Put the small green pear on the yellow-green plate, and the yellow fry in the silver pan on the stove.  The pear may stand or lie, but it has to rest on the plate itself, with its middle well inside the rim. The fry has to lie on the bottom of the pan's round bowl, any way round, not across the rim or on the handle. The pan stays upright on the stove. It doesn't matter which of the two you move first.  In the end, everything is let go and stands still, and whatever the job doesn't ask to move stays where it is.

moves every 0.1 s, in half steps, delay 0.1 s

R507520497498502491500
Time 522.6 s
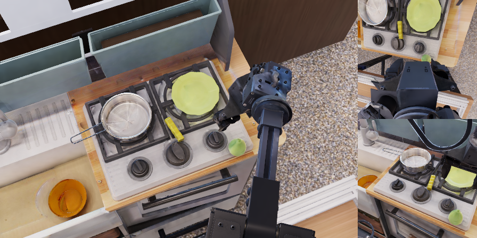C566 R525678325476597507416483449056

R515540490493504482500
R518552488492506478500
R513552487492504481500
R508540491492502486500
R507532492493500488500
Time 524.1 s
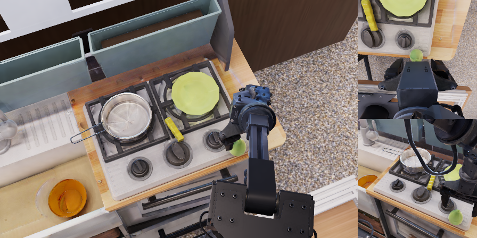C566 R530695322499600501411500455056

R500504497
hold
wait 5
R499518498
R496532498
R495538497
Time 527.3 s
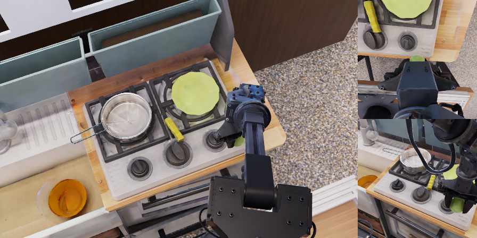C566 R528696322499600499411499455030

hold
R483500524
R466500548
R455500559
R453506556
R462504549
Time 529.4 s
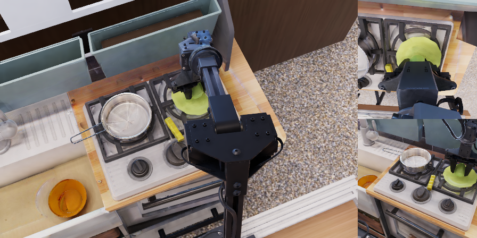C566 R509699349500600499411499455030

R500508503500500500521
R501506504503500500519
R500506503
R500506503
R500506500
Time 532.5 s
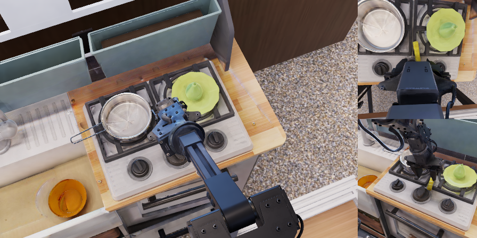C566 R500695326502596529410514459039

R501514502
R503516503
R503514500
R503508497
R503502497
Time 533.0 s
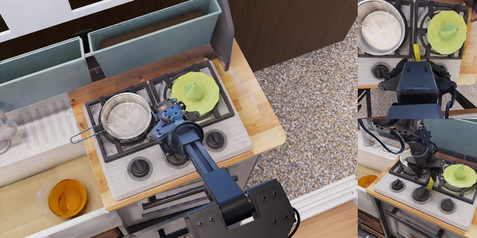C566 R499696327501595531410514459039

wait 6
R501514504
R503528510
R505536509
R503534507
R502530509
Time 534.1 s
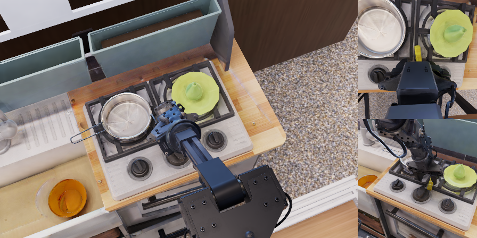C566 R499701329500595531411514458039

R503526507
R504516505500500500461
R503506503500500500461
R501500502500500500475
R501500502500500500488
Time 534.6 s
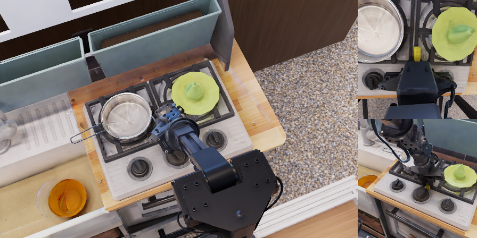C566 R499705330501595531411514457012

R501500502500500500488
R501500502500500500488
R502480496
R501462489
R498434488
R494408492
R492436499
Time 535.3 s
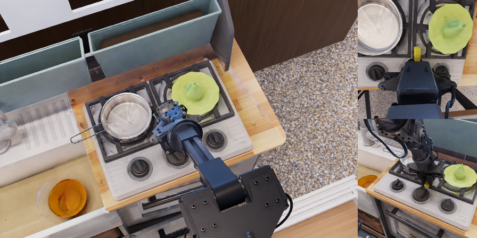C566 R501699327503596528410514459012

R493470503507500502490
R497494500
R497496500
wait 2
R497496500
R494494499498498501490
R475490504498498507490
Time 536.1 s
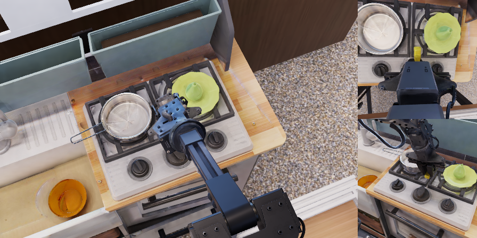C566 R500693328502595530410515460012

R454486514500498510490
R435494519501494514490
R427504518500494516490
R442510514499496511490
R450516515500496510490
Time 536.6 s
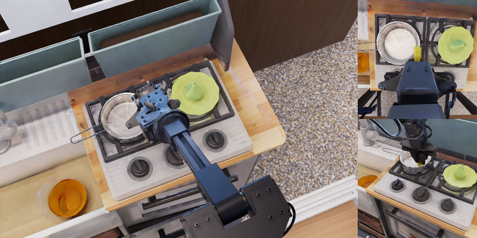C566 R488691330492595530410506457012

R456522515502496509490
R460526511501498507490
R473518509
R484518505
R489520506
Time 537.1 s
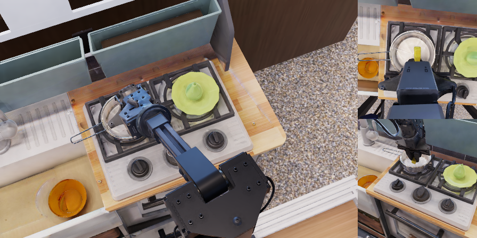C566 R480695333487595529411502454012

R491520505
R493518503
R493516503
R493516503
R493516503
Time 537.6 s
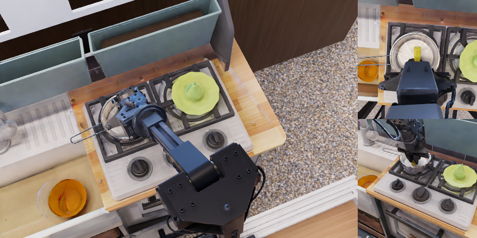C566 R478699333486595529411501455012

R494514502
R495508504503500503515
R497504503501500502515
R498502501501500502512
hold
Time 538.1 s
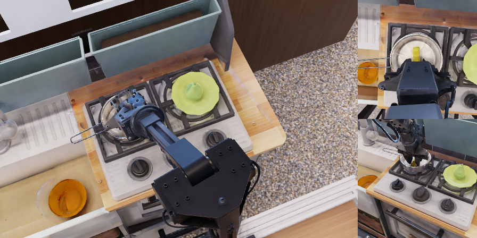C566 R477701334485594530411501455025

hold
hold
hold
hold
hold
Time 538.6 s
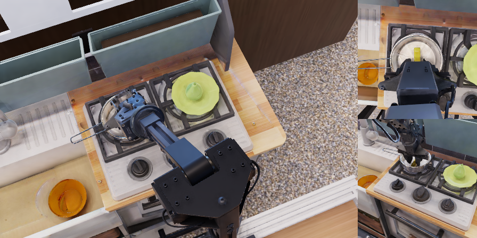C566 R477701334485594531411500455025

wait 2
R503468497
R505436493
R514420479499500498530
R517412473503500500530
R529426456503500500519
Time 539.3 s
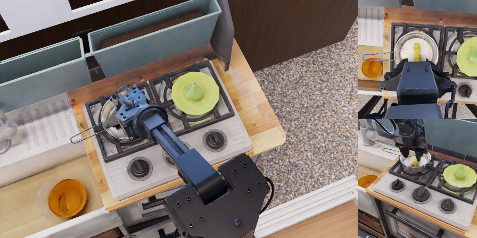C566 R479692331486595529410500456044

R539442443
R529470459
R513486484
R505496496
R505502496
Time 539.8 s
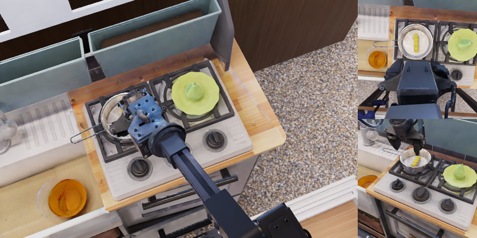C566 R483681324485594532410500456055

R506502495
R505500496
R505502496
hold
hold
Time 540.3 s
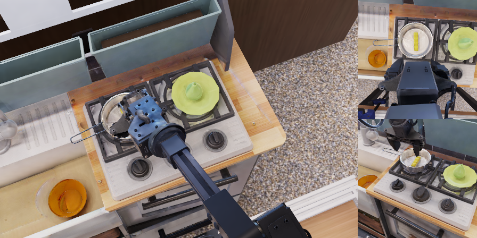C566 R483682324485594530410500456055

hold
hold
hold
hold
hold
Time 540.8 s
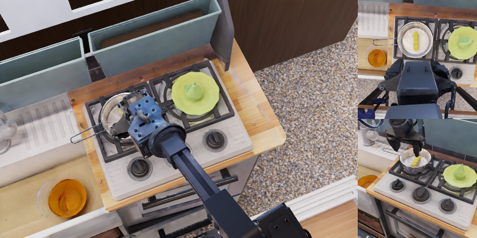C566 R483682323485594530410500456055

hold
hold
hold
hold
hold
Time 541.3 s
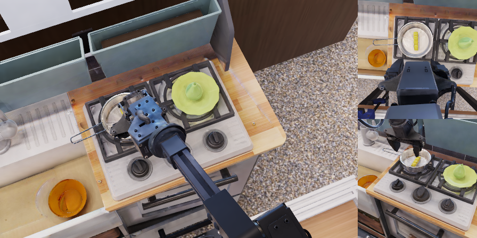C566 R483682323485594530410500456055

hold
hold
hold
hold
hold
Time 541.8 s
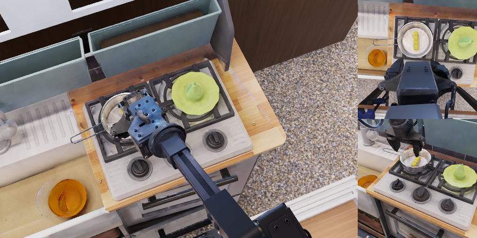C566 R483682323485594530410500456055

done
